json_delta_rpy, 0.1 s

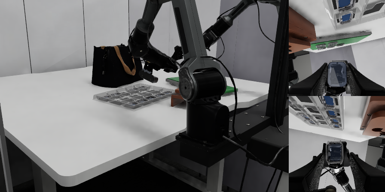R 343 -14 148, 11 89 -45, -98 1 -21, 49. L 352 15 129, 9 -89 -45, 97 -2 24, 36. Camera -343 810 302, 70 -66 -27, -68 -73 0

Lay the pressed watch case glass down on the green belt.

{"right": {"position": {"x": -0.1, "y": 1.1, "z": -1.2}, "rotation": {"roll": -0.1, "pitch": -0.1, "yaw": 0.0}, "grip": 0.51}, "left": {"grip": 0.32}}
